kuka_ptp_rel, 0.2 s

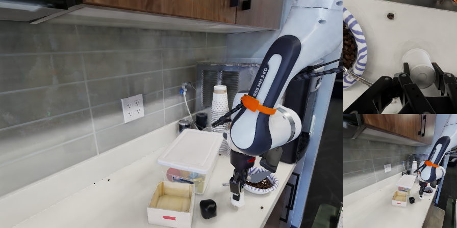R joints 0 0 -9 -167 7 168 -27, 333 -52 61, 0 2 -100, -18 98 2, 33. Camera 100 469 526, 68 -66 -32, -71 -71 -4

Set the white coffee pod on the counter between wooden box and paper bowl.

PTP_REL {A1 -0.21, A2 1.47, A3 0.75, A4 0.31, A5 2.14, A6 1.13, A7 -1.62}
GRIP(0.3)
